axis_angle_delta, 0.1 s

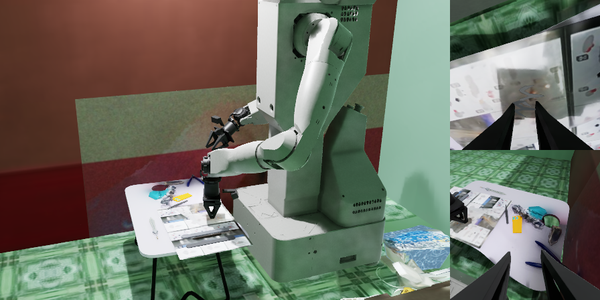R 272 -275 180, 81 31 -50, 35 -94 0, 40. L 368 36 15, 0 0 -100, 29 96 0, 27. Camera 894 1714 926, -31 -89 -34, -94 33 0

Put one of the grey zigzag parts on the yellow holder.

right position: -0.1 0.3 -0.1; rotation: -0.22 0.68 -0.70 0.4; gripper: 4.0
left position: 0.1 -1.3 1.9; rotation: 0.00 0.12 0.99 2.2; gripper: 2.1
